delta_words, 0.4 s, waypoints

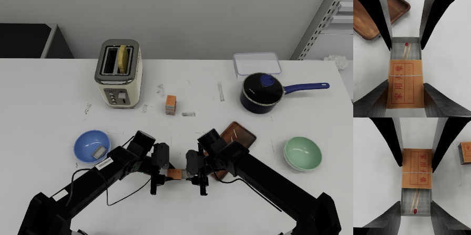R 46 841 258, -54 84 0, 0 0 100, 33. L -15 840 259, 69 72 -2, -2 -1 -100, 37. Camera 902, 0 87 50, 100 -1 0

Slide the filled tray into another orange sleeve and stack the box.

R left 12 away 1 tipleft 1 open 8 L right 0 tipaway 0 close 2
